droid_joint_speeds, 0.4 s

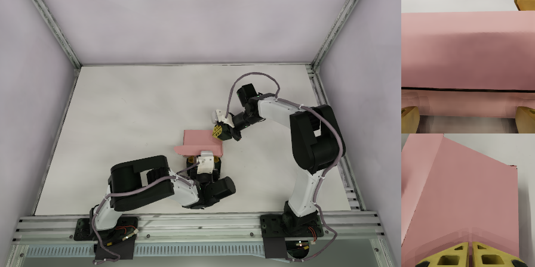R joints 18 111 70 -39 -51 -74, 314 -65 78, -14 78 -61, 99 14 -5, 0. L joints -75 121 51 14 -68 -52, 245 -18 21, 95 3 -32, 2 -100 -3, 70. Camera -112 -5 852, 49 -1 -87, -2 -100 0

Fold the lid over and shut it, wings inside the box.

[0.04, -0.12, -0.33, 0.37, 0.08, 0.27, 1.00, 0.00, 0.00, 0.00, 0.00, 0.00, 0.00, 0.25]
